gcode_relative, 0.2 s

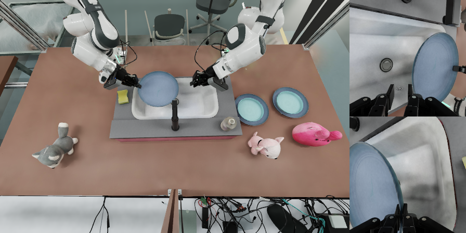R 370 -209 226, 8 58 -81, -11 -80 -59, 7. L 395 117 280, 0 -66 -75, 1 -75 66, 26. Camera 826 24 937, -34 -2 -94, 0 100 -2

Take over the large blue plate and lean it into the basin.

T1 G91 G1 X-0.1 Y6.7 Z-0.5 A0.0 B0.0 C0.0 S0.5
T2 G91 G1 X0.0 Y0.0 Z0.0 A0.0 B0.0 C0.0 S26.0
